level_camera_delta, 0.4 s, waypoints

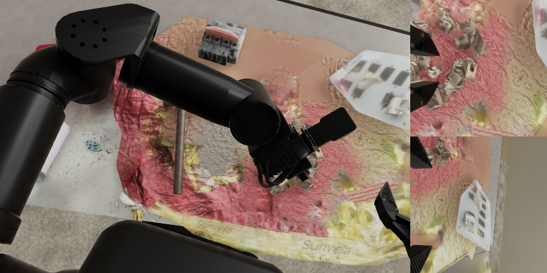R 403 672 85, 12 57 81, 99 -1 -14, 103. L 215 791 157, 34 93 13, 45 -4 -89, 38. Camera 859, 0 97 26, 100 0 0

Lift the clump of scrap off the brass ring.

L501516496499500500462
